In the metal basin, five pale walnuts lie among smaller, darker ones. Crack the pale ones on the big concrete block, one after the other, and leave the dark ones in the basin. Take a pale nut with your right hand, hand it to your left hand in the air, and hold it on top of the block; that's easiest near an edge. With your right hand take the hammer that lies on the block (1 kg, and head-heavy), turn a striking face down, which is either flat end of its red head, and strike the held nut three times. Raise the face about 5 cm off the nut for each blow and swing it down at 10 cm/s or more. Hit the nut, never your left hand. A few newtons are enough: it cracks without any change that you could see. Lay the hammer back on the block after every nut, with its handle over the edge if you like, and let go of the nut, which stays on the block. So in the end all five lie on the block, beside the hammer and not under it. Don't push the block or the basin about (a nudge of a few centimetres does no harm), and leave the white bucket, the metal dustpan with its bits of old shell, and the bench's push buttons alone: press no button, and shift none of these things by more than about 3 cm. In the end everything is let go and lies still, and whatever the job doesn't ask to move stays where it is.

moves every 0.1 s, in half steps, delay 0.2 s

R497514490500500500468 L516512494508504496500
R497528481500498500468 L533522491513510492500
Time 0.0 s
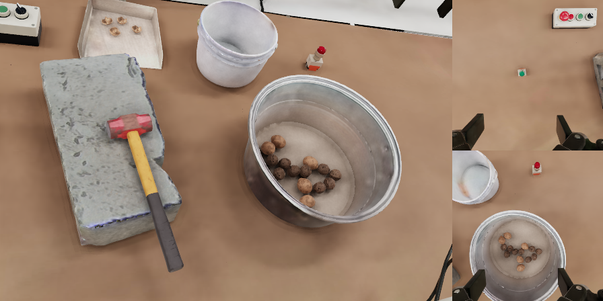C556 R614607398499600504600501505088e632550278 L361600381507600500599493509088e369554265

R494548467500498500469 L555538480522516486500
R490560454500498500486 L570546466529520483500
R488566443 L578550452533522481500
R489564436503496500500 L579552443534524482500
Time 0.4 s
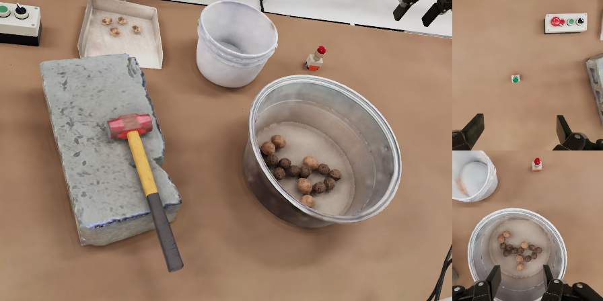C556 R614611397499600502600501505056e632550277 L366603384511599506599488504088e369553261

R488564433 L580552439536524484500
R489562432 L578554440536524484500
R489562432504496501500 L579554443536524484500
R491562433 L577554446537524482500
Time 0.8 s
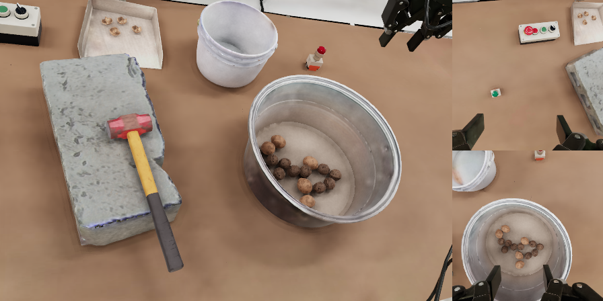C556 R613622391500600500600500507056e632550272 L378611380523595520597479491088e371549247

R490564434 L576552451537522482500
R489564436 L575552452537522482500
R487564435503498502500 L572550453537522482500
R484562435 L571548454537522482500
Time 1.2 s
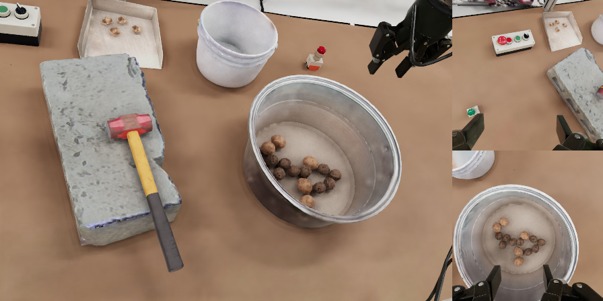C556 R612633383500600500600500509056e633550266 L391620376535588532593472475088e372549234

R484560435505498503500 L571546454537522482500
R483560437505498503500 L571544454536522484500
R484560435504498505500 L571542457536522484500
R483560437504500505500 L571540457536522484500
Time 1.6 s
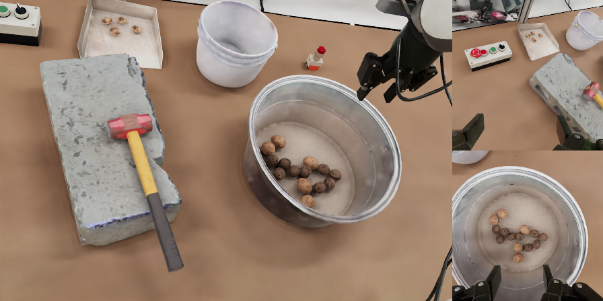C556 R611643376501600499599499511056e633550261 L403628372548577542586468460088e371549228

R483560437504500505500 L570540459537522482500
R480560437504500505500 L569540460536522484500
R480560437504500505500 L570542463536522484500
R480558437504500505500 L569542468536522484500
